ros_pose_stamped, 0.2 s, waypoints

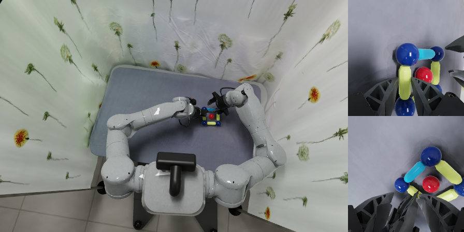R 427 -192 80, 3 42 -91, -76 -58 -29, 42. L 395 -158 23, 13 -59 -79, 2 -80 60, 18. Camera -5 8 1216, 31 1 -95, 7 -100 1
right_pose: {position: {x: 0.4273, y: -0.1920, z: 0.0801}, orientation: {x: -0.887, y: 0.410, z: 0.078, w: 0.199}}
right_gripper: {position: 0.0418}
left_pose: {position: {x: 0.3951, y: -0.1583, z: 0.0230}, orientation: {x: 0.946, y: 0.032, z: 0.058, w: 0.316}}
left_gripper: {position: 0.0181}

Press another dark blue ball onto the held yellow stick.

right_pose: {position: {x: 0.4324, y: -0.1867, z: 0.0802}, orientation: {x: -0.887, y: 0.411, z: 0.076, w: 0.199}}
right_gripper: {position: 0.0414}
left_pose: {position: {x: 0.3949, y: -0.1585, z: 0.0231}, orientation: {x: 0.946, y: 0.032, z: 0.059, w: 0.317}}
left_gripper: {position: 0.0036}
